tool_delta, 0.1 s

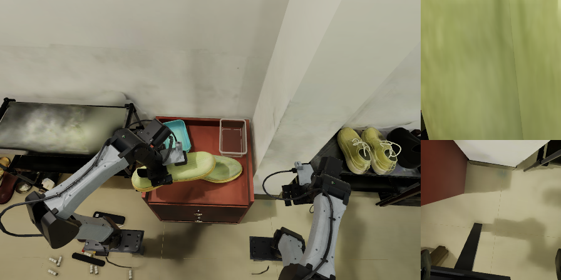R 329 816 254, -3 97 25, 99 0 12, 97. L -133 764 320, 30 95 7, 27 -1 -96, 87. Camera 1345, 2 86 50, 100 -2 0

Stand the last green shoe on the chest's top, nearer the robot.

R500500500500500500501 L523538544494496522459
